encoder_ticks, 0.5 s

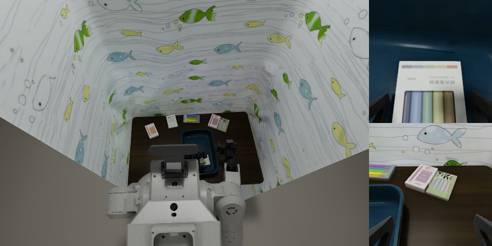R joints 34 -8 -15 126 -12 -25 8, 423 -341 157, 93 0 -36, 1 -100 1, 89. L joints 6 19 -55 -103 -8 40 33, 332 -188 23, 12 -71 -70, -99 -16 0, 89. Camera -90 -28 1421, 47 -2 -88, -3 -100 1
2433,1952,1879,3484,1915,1765,2140,89,2112,2259,1427,877,1957,2504,2428,89

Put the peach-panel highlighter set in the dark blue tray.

2433,1952,1879,3484,1915,1765,2140,89,2097,2279,1449,827,1977,2488,2432,90
